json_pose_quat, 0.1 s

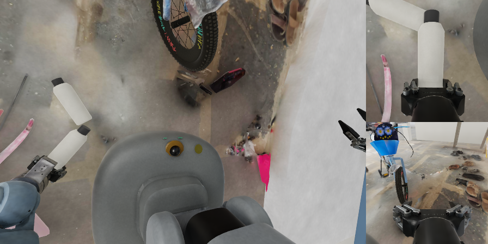R 293 -451 559, 75 31 -59, 37 -93 -3, 104. L 64 419 85, -2 0 -100, -62 -78 1, 64. Camera 298 200 836, -10 -37 -92, 4 -93 37
{"right": {"position": [0.293, -0.451, 0.559], "rotation": [0.097, -0.876, -0.160, -0.445], "gripper": 0.104}, "left": {"position": [0.064, 0.419, 0.085], "rotation": [0.005, 0.944, -0.331, -0.008], "gripper": 0.064}}

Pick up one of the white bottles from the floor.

{"right": {"rotation": [0.096, -0.876, -0.160, -0.444]}, "left": {"position": [0.072, 0.413, 0.107], "rotation": [0.009, 0.940, -0.341, 0.000], "gripper": 0.023}}
